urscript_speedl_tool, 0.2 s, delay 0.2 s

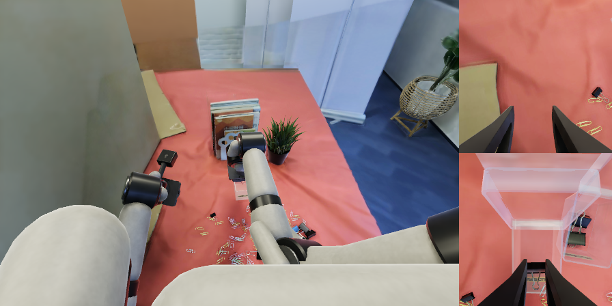R 42 604 479, -4 94 34, 99 0 12, 16. L -173 569 394, 14 84 53, 97 -1 -26, 35. Base. Camera 693, 0 71 70, 100 0 0

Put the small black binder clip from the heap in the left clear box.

speedl(in_tool([-0.028, -0.001, 0.050, 0.00, -0.02, 0.00]), a=5) # right
rq_move(248) # right
speedl(in_tool([0.000, 0.000, 0.000, 0.00, 0.00, 0.00]), a=5) # left
rq_move(158) # left
set_base([0.000, 0.000, 0.00])
